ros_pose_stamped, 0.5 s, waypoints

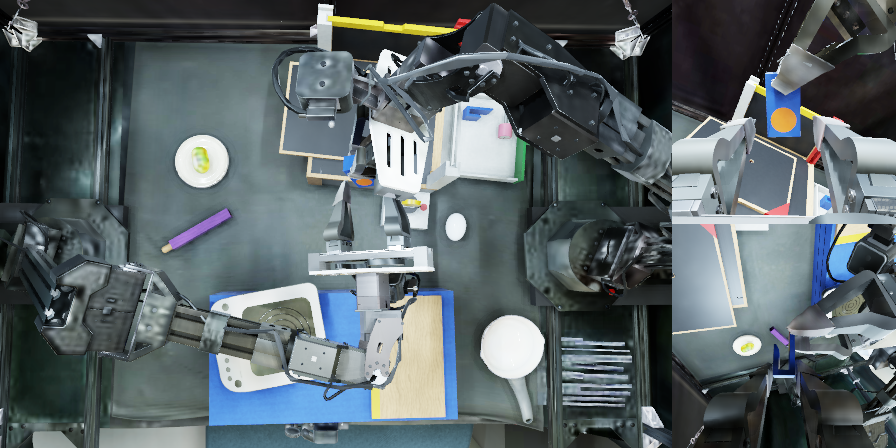R 107 -31 334, -21 41 -89, -96 6 26, 19. L 85 -44 307, 99 2 -11, 7 -91 42, 45. Camera -4 5 848, 8 -2 -100, 0 -100 2
right_pose: {position: {x: 0.1072, y: -0.0307, z: 0.3340}, orientation: {x: -0.645, y: 0.726, z: 0.230, w: 0.061}}
right_gripper: {position: 0.0191}
left_pose: {position: {x: 0.0849, y: -0.0445, z: 0.3067}, orientation: {x: 0.725, y: 0.169, z: 0.654, w: 0.136}}
left_gripper: {position: 0.0449}

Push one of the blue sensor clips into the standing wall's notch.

right_pose: {position: {x: 0.1488, y: -0.0404, z: 0.3200}, orientation: {x: -0.645, y: 0.713, z: 0.260, w: 0.090}}
right_gripper: {position: 0.0000}
left_pose: {position: {x: 0.0329, y: -0.0326, z: 0.3105}, orientation: {x: 0.744, y: 0.214, z: 0.614, w: 0.153}}
left_gripper: {position: 0.0464}
